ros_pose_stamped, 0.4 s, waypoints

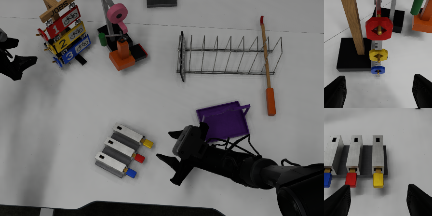R 271 -49 102, 34 77 -53, 91 -40 0, 59. L 466 332 189, 59 -49 -64, -65 -76 -1, 69. Camera 4 -54 954, 40 3 -92, 7 -100 0
right_pose: {position: {x: 0.2709, y: -0.0494, z: 0.1015}, orientation: {x: -0.734, y: -0.478, z: -0.406, w: 0.263}}
right_gripper: {position: 0.0590}
left_pose: {position: {x: 0.4665, y: 0.3325, z: 0.1890}, orientation: {x: 0.851, y: -0.313, z: 0.398, w: 0.142}}
left_gripper: {position: 0.0687}

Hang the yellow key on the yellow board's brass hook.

finished: true
